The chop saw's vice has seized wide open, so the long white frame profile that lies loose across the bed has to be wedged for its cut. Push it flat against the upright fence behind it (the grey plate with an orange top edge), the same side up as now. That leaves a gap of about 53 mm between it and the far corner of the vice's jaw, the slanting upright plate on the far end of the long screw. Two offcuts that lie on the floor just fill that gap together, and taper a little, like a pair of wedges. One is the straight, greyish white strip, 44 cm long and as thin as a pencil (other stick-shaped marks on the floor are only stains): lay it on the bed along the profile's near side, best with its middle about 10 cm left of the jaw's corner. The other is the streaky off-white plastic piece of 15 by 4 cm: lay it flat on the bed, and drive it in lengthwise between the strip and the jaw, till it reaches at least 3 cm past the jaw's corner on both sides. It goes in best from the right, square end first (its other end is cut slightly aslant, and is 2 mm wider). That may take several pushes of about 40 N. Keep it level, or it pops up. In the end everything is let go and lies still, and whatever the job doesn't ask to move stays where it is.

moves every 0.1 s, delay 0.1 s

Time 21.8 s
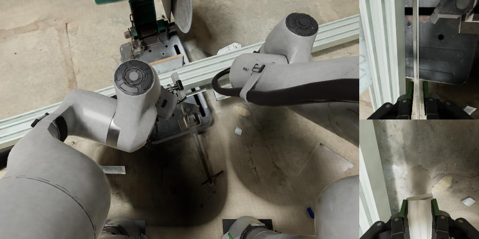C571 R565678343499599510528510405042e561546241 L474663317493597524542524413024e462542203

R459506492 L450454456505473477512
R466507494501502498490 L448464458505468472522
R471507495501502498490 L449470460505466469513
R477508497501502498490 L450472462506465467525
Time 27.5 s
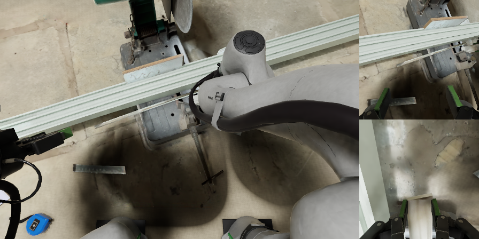C571 R545684339503599512528511405042e556546243 L427634289534574558591458500090e478567158

R499501501
R499501501
R499501501
R499501501
R499501501
R499501501
R499501501
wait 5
R499501501500501499490
R497500502501501498490
R496499502501501497490
R495499503502501495490
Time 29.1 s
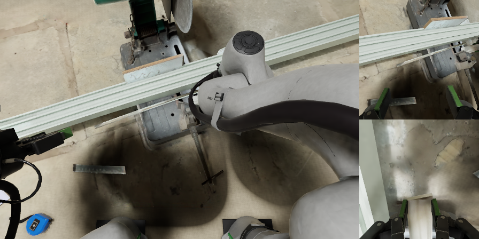C571 R545685339503599512529510405042e556546243 L427634289534574558591458500090e478567158

R493498503502501494490
R493498503502502494490
R494498502502502495490
R497499502501502495490
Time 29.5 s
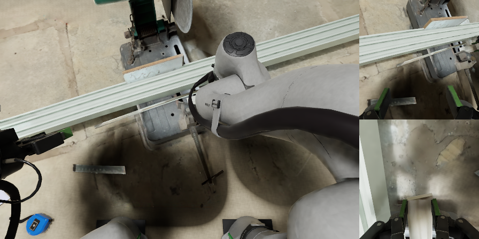C571 R543684339508599514530511405042e555546243 L427634289534574558591458500090e478567158

R499499502501502496490
R501499502501502497490
R501499501500502498490
R501500501500502498490
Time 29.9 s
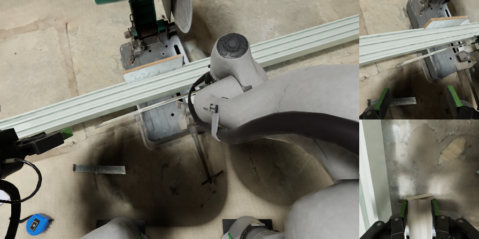C571 R542684339510598515530511405042e555546243 L427634289534574558591458500090e478567158

R501500501500502498490
hold
hold
hold
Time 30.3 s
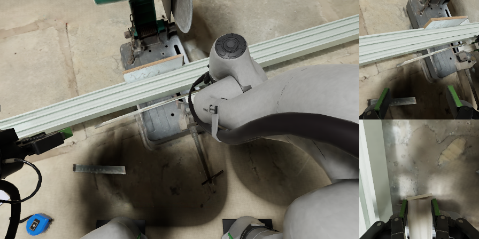C571 R542684340511598515529511405042e554547243 L427634289534574558591458500090e478567158

hold
hold
hold
hold
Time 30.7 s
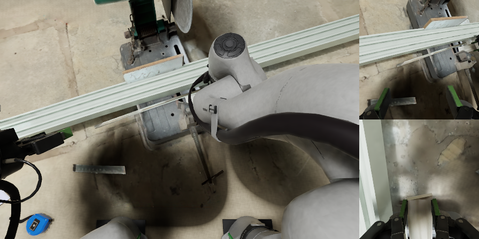C571 R542684340512598515529511405042e554547243 L427634289534574558591458500090e478567158

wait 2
R499500500
R497500501
R495500501
R493500502500500499490
R491500503
R489500503
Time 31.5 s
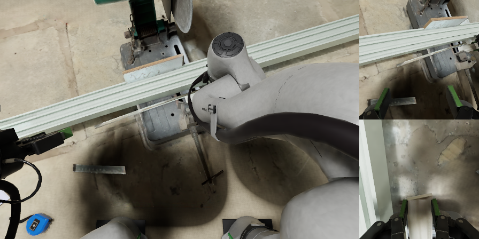C571 R542684340513598514529510405042e554547243 L427634289534574558591458500090e478567158

R488500502501500499490
R488500501
R487500500
R486500500
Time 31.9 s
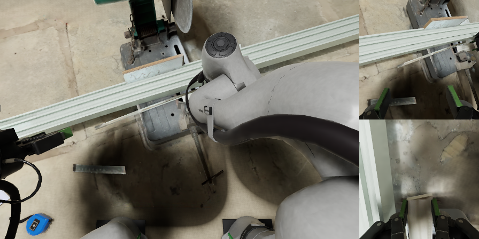C571 R539684341514598515529511405042e553547244 L427634289534574558591458500090e478567158

R486500500
R486500500500499500490
R486499500
R487499499
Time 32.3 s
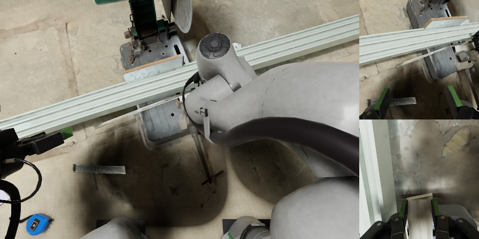C571 R536684341514598515529511405042e552547244 L427634289534574558591458500090e478567158

R489499499
R491499499
R494499500
R495499500
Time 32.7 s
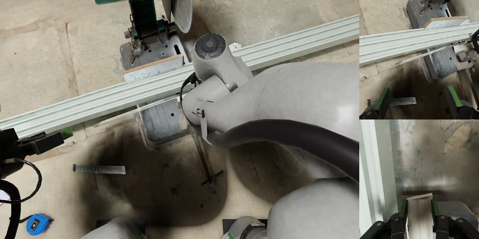C571 R534684340514598515529510405042e551548244 L427634289534574558591458500090e478567158

R495499500
R495499500
R496499499
R497500499
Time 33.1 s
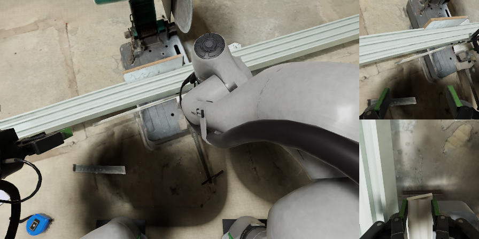C571 R534684341514598515530511405042e551548244 L427634289534574558591458500090e478567158

R498500499
hold
hold
hold
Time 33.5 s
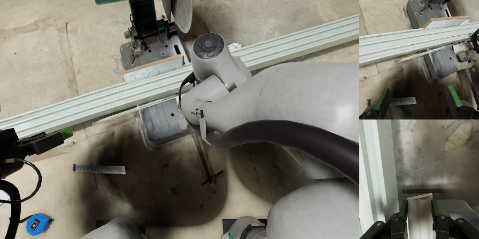C571 R533684341514598515529511405042e551548244 L427634289534574558591458500090e478567158

hold
hold
R500500498
R500500497
R500500497500499500514
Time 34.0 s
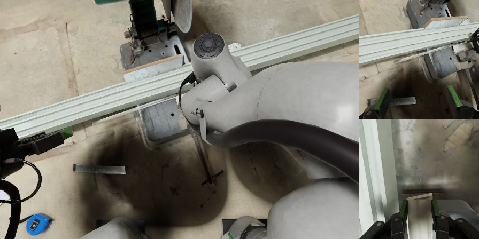C571 R533684341514598515529511405042e551548244 L427634289534574558591458500090e478567158

R500500497500499500505
R500500497500499500505
R501500497
R503500499
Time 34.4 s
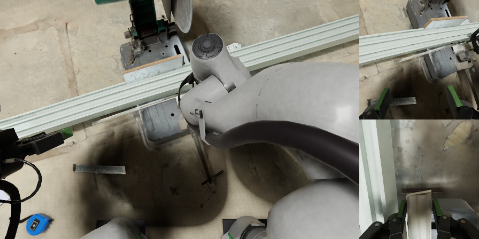C571 R532684340514598515530510405047e551548244 L427634289534574558591458500090e478567158

R504499499
R504499499
R504499499
R503499500
R502498500
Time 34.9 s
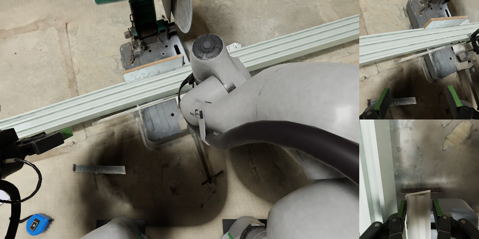C571 R533684340514598515530510405047e551548244 L427634289534574558591458500090e478567158

R501498500
R509498503500499502500
R518499505500499503500
R525501508499499506500
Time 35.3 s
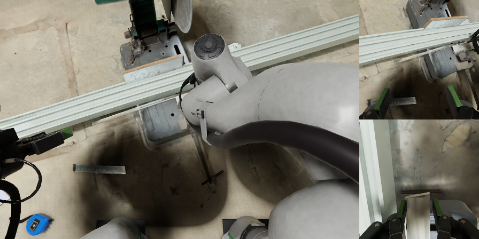C571 R534684340514598515530510405047e552547244 L427634289534574558591458500090e478567158

R528502509498499508500
R525504508498499510500
R521505508498499510500
R511507506498498509480
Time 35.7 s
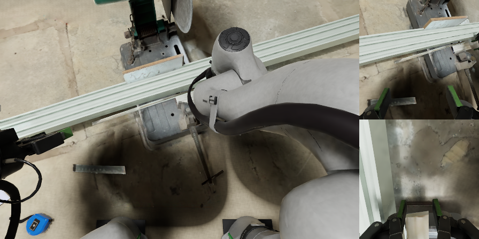C571 R544684342508599513529510405047e554547245 L427634289534574558591458500090e478567158

R503509506498498508480
R492510507499493505465
R486511508499488503475
R481511508500485502476
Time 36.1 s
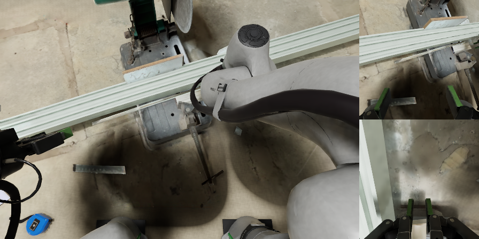C571 R548684343502599511532510406019e556547245 L427634289534574558591458500090e478567158

R480510508500485501486
R483509508500489501494
R487508507500492501500
R491507508500495501500
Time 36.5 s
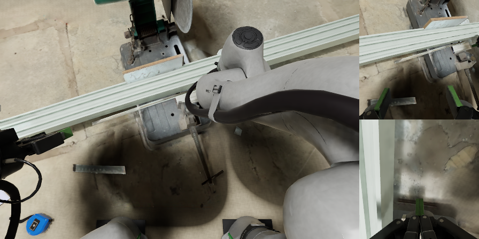C571 R543686342501599511545510411000e555548246 L427634289534574558591458500090e478567158

R493506508500497501500
R494506508
R494506508
R494506508
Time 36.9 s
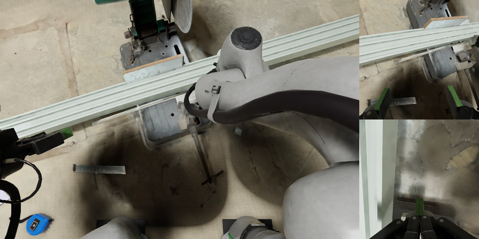C571 R543686342501599511547510412000e555548246 L427634289534574558591458500090e478567158

R495506507
R496505506
R498503504
R499501502
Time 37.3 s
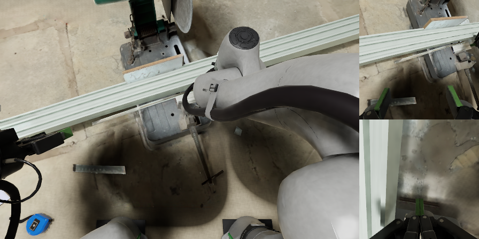C571 R542687344500599511548510413000e555549248 L427634289534574558591458500090e478567158

hold
R500498499
R500498499
R500498498
R500498498
R500498498
R500498498
R500498498
R500498498
R500498498
R500498498
R500499498
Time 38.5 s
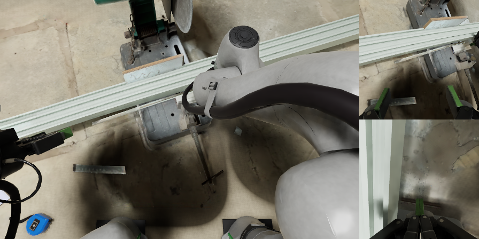C571 R541687345500599512547510413000e555549249 L427634289534574558591458500090e478567158

R500500498
R500500497
R500500497
R500500497
R500500498
hold
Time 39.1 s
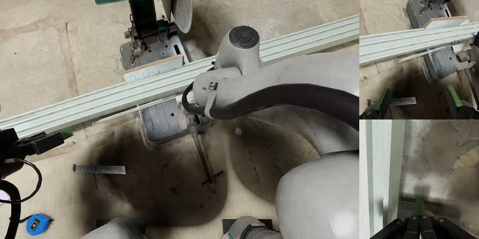C571 R541687344500599512547510413000e555549248 L427634289534574558591458500090e478567158

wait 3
R499500499
R498500499
R494500498
R491500497
R488500496
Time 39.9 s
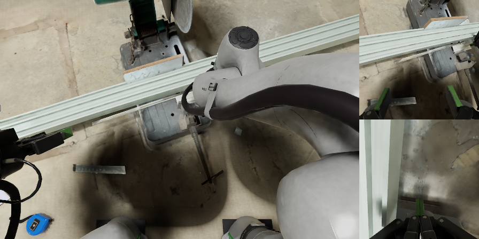C571 R541687344500599511548510413000e555549248 L427634289534574558591458500090e478567158

R486499496
R484499495
R482498495
R482499494
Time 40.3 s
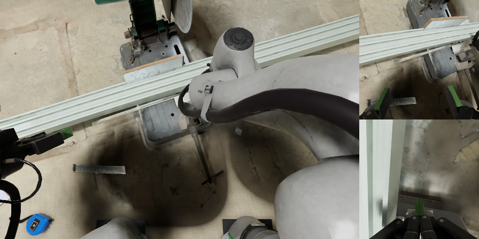C571 R537687343499599511549510413000e554549248 L427634289534574558591458500090e478567158

R481499493
R482500493
R478500492
R474500490
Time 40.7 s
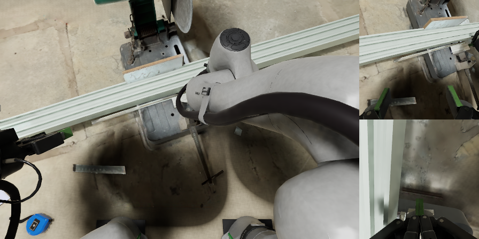C571 R535687342499599512548511413000e554549247 L427634289534574558591458500090e478567158

R471501489
R467502488
R465502486
R461503485
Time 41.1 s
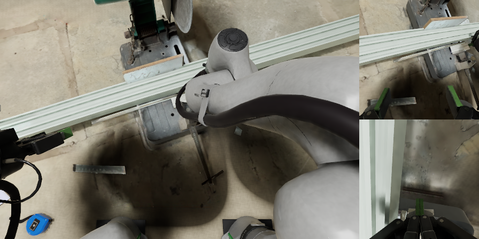C571 R534686342500599512548511413000e553548247 L427634289534574558591458500090e478567158

R500500500
R500500500500500500500
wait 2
R498500500
R497501500500498500500
R494501500499496500500
R491502499499494500500
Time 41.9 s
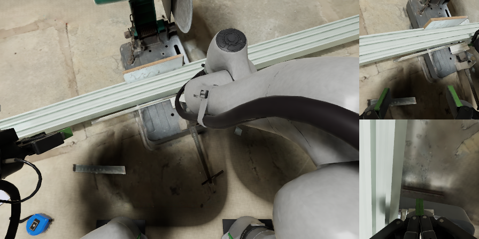C571 R534686342500599512548511413000e553548247 L427634289534574558591458500090e478567158

R487502499499494500500
R483503498499495500500
R479503496499496500500
R474503495499497500500
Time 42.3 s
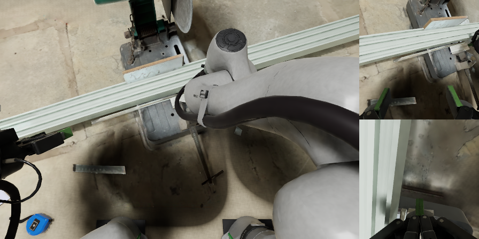C571 R534686342500599512551510415000e553548247 L427634289534574558591458500090e478567158

R470503494499497500500
R465503492
R461503491
R457504489
R456504488
R464505489
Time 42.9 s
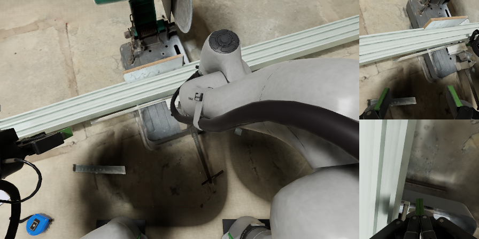C571 R529686342500599513554511417000e552548246 L427634289534574558591458500090e478567158

R500500500500500500500
R500500500
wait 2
R499501499
R497501498499501500500
R494502497499502500500
R491503495498504500500
R487504493498504500500
R482504492498504500500
R478505490498503500500
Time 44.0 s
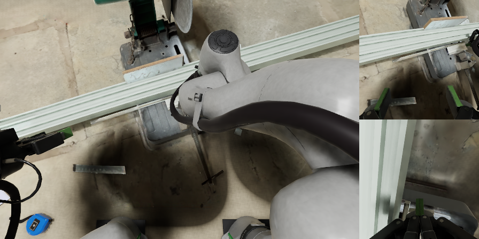C571 R529686342500599513553511416000e552548246 L427634289534574558591458500090e478567158

R473505489498503500500
R469505487
R465506486
R461506485
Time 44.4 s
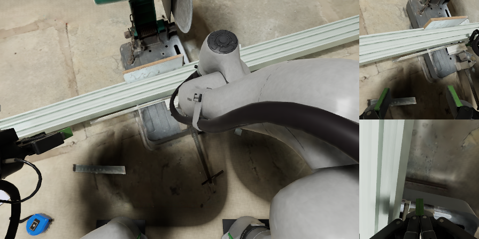C571 R528686341500599513551511415000e552548246 L427634289534574558591458500090e478567158

R457506483
R456506483
R456507483
R458507483
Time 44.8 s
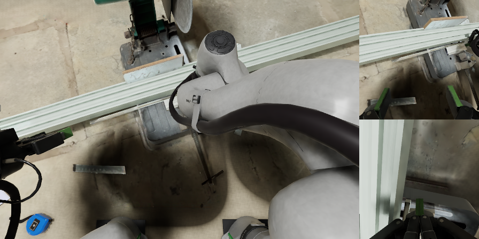C571 R527686341500599513550511414000e552548246 L427634289534574558591458500090e478567158

R500500500500500500500
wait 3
R507497499
R513494498
R524481497
R533470496
